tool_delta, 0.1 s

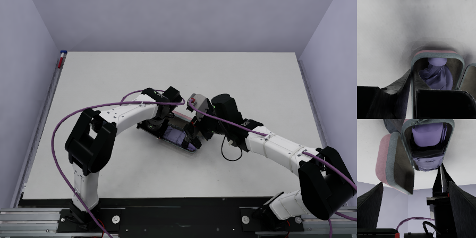R 70 829 460, -68 59 44, -54 0 -84, 92. L -60 905 468, -20 97 16, 45 -6 89, 4. Camera 942, 2 86 52, 100 -2 0

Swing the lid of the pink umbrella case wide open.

R465508498502482497501 L500500500500500500496
